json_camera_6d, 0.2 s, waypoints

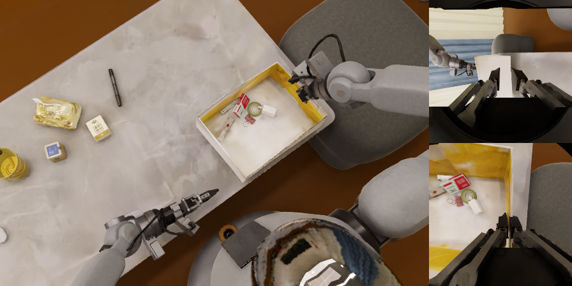R 254 -157 1254, -19 -5 98, 78 -62 12, 5. L -1 144 1206, 84 -38 40, -26 37 89, 26. Camera 1300, 0 -25 -97
{"right": {"position": [0.254, -0.157, 1.254], "rotation": [-0.600, -0.784, -0.160, 0.776, -0.618, 0.121], "gripper": 0.005}, "left": {"position": [-0.001, 0.144, 1.206], "rotation": [0.483, 0.849, -0.212, -0.259, 0.370, 0.892], "gripper": 0.026}}

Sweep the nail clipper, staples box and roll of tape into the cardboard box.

{"right": {"position": [0.239, -0.188, 1.269], "rotation": [-0.599, -0.784, -0.161, 0.779, -0.617, 0.108], "gripper": 0.000}, "left": {"position": [-0.001, 0.144, 1.206], "rotation": [0.484, 0.849, -0.212, -0.260, 0.370, 0.892], "gripper": 0.026}}
